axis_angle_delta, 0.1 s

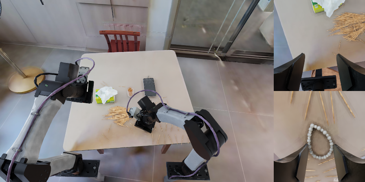R 229 -76 16, 10 32 -94, 95 -31 0, 50. L 276 239 247, 55 -6 -83, -12 -99 0, 63. Camera -101 -18 869, 57 1 -82, 2 -100 1

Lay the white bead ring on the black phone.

right position: 1.2 -0.2 4.6; rotation: -0.09 0.25 -0.96 3.7; gripper: 3.6
left position: 4.1 -6.7 -1.8; rotation: -0.14 -0.98 0.12 16.7; gripper: 6.2
